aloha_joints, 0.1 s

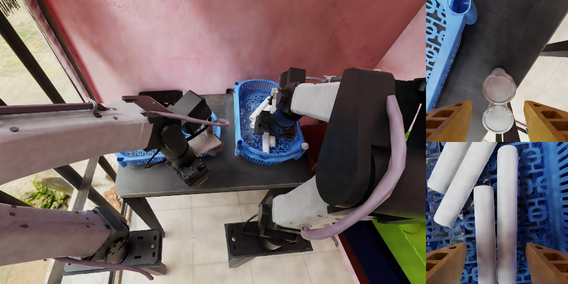R joints -14 80 43 -28 1 0, 299 -257 23, 41 -10 -91, -24 -97 0, 57. L joints -45 73 43 -44 5 13, 170 -2 33, 14 -25 -96, -85 -52 1, 50. Camera -88 -10 494, 60 -9 -80, -9 -99 5
[-0.784, 1.278, 0.748, -0.764, 0.089, 0.227, 0.53, -0.241, 1.404, 0.746, -0.484, 0.012, 0.005, 0.61]

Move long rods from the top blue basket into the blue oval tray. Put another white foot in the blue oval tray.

[-0.787, 1.277, 0.707, -0.759, 0.067, 0.213, 0.53, -0.242, 1.430, 0.725, -0.479, 0.006, -0.003, 0.62]
